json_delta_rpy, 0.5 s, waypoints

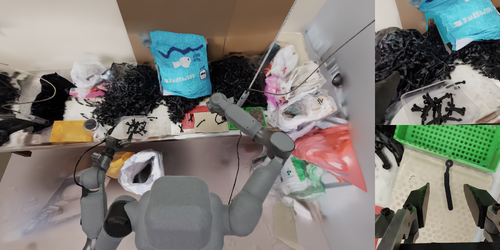R 578 -245 74, 12 -26 -96, -91 -42 0, 43. L 415 330 236, 93 -24 -27, -26 -97 -1, 100. Camera 34 -12 1203, 40 0 -92, 4 -100 2

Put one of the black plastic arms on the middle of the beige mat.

{"right": {"position": {"x": -0.8, "y": -3.5, "z": -8.9}, "rotation": {"roll": -2.7, "pitch": -0.8, "yaw": 0.3}, "grip": 0.42}}
